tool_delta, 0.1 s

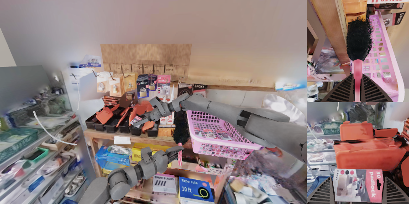R -99 399 658, -84 50 22, 26 0 97, 101. L 153 463 462, 86 2 52, 3 -100 -1, 12. Base. Camera 492, 0 37 93, 100 -1 0

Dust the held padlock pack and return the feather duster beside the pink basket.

R500500500500500500490 L499500500500500500488 B500500500
